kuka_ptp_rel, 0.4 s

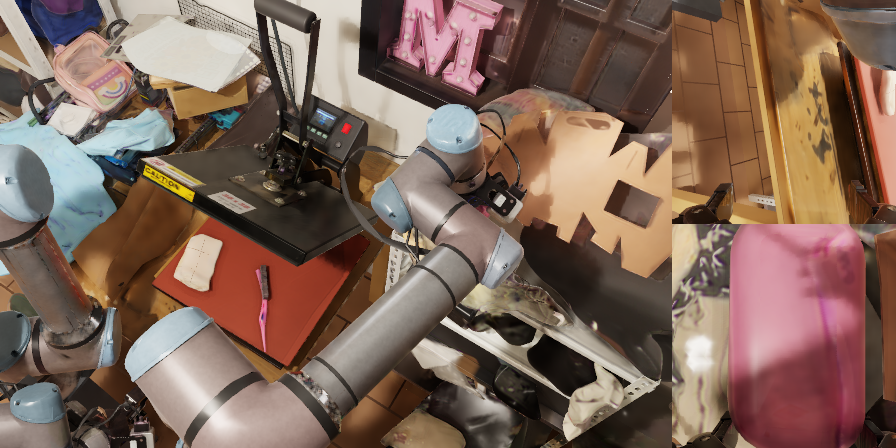R joints 74 -85 85 -106 -98 114, 601 -377 368, 21 -21 -95, 73 -62 30, 86. L joints -53 -101 147 -92 -66 -52, 71 53 69, 75 5 -66, 66 -19 73, 87. Camera -34 -444 1318, 45 26 -85, 50 -87 0

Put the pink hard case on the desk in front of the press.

R: PTP_REL {A1 -1.37, A2 -2.76, A3 -2.33, A4 4.86, A5 0.36, A6 -1.55}
R: GRIP(47.6)
L: GRIP(47.6)
